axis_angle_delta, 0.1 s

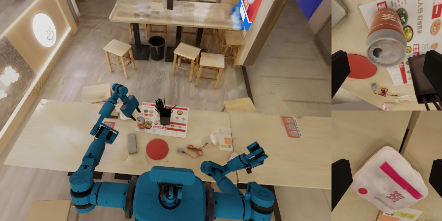R 304 -504 77, 13 -1 -99, -26 96 -4, 72. L 599 289 163, -11 -36 -93, 95 -31 1, 72. Camera -110 19 1351, 55 4 -84, 9 -100 1

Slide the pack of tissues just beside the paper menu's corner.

right position: -0.3 -0.1 0.0; rotation: -0.16 -0.38 -0.91 1.2
left position: 0.0 0.0 0.0; gripper: 7.1
